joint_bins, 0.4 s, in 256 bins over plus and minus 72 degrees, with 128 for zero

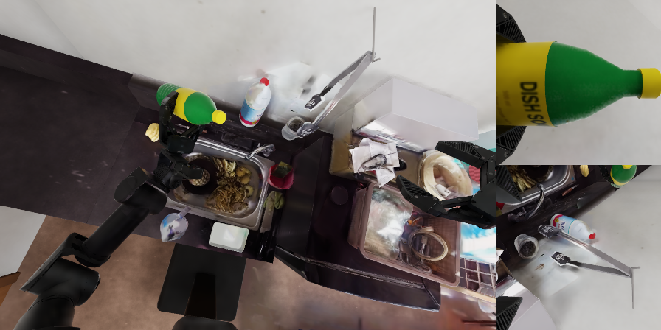R joints 61 -93 -99 -114 -62 50 47, 496 -311 590, 62 53 -57, 76 -58 29, 103. L joints -9 30 -22 -105 -25 1 31, 584 207 431, 87 -7 48, 31 -69 -65, 84. Camera 295 59 900, 28 -11 -95, 22 -96 17

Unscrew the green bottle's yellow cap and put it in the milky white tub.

135 90 128 129 115 125 99 255 128 128 128 128 128 128 128 104
